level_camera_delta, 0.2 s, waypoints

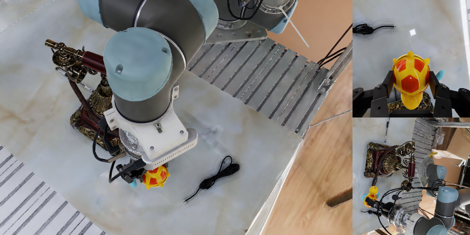R -33 652 228, 1 100 0, -84 1 -54, 58. Camera 750, 3 87 49, 100 -3 0

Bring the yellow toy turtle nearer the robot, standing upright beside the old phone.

R574521556500500500459
